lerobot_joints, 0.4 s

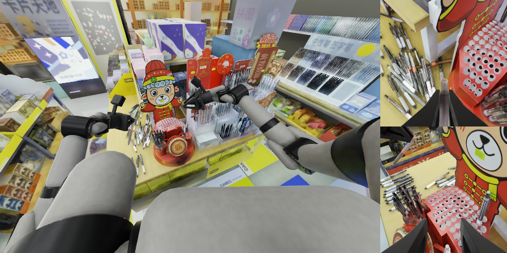R joints -28 22 -26 -102 16 34 -59, 568 68 330, 8 90 -42, 99 -12 -6, 30. L joints 18 42 37 -138 35 64 -32, 507 332 278, 75 -28 -60, -33 -94 3, 8. Torso joints 709. Base. Camera 64 63 676, 71 -3 -71, -2 -100 2
{"right_j1.pos": -28.4, "right_j2.pos": 21.6, "right_j3.pos": -25.7, "right_j4.pos": -102.4, "right_j5.pos": 16.1, "right_j6.pos": 34.2, "right_j7.pos": -59.3, "right_grip.pos": 33, "left_j1.pos": 17.6, "left_j2.pos": 42.4, "left_j3.pos": 37.5, "left_j4.pos": -138.1, "left_j5.pos": 34.6, "left_j6.pos": 63.9, "left_j7.pos": -32.3, "left_grip.pos": 9, "t1.pos": 708.9, "forward.pos": 0.0, "left.pos": 0.0, "turn_left.pos": 0.0}

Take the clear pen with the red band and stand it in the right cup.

{"right_j1.pos": -22.9, "right_j2.pos": 17.4, "right_j3.pos": -24.7, "right_j4.pos": -100.3, "right_j5.pos": 19.2, "right_j6.pos": 30.5, "right_j7.pos": -59.2, "right_grip.pos": 34, "left_j1.pos": 18.2, "left_j2.pos": 47.6, "left_j3.pos": 41.1, "left_j4.pos": -137.5, "left_j5.pos": 40.1, "left_j6.pos": 55.9, "left_j7.pos": -38.1, "left_grip.pos": 0, "t1.pos": 708.9, "forward.pos": 0.0, "left.pos": 0.0, "turn_left.pos": 0.0}
